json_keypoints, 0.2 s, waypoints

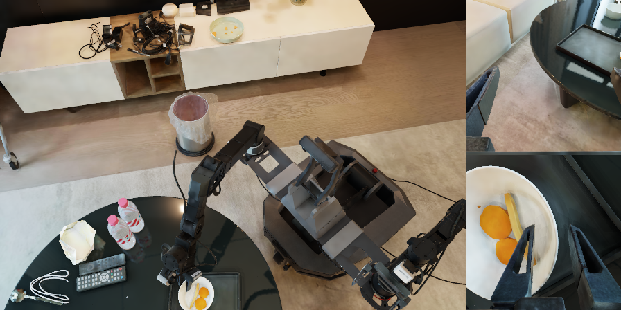R 499 -74 43, 42 37 -83, 24 -93 -29, 29. L 134 323 275, 98 0 -17, 1 -100 5, 100. Camera 553 261 1278, -34 -44 -83, -79 61 0
{"right": {"points": [448.5, -118.2, 142.2, 492.9, -51.5, 49.6, 504.8, -97.3, 35.5]}, "left": {"points": [16.3, 323.7, 296.1, 134.9, 263.6, 278.1, 134.0, 383.3, 272.4]}}

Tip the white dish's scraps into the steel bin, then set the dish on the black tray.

{"right": {"points": [450.0, -116.7, 136.3, 497.8, -63.4, 39.5, 502.7, -81.9, 33.8]}}
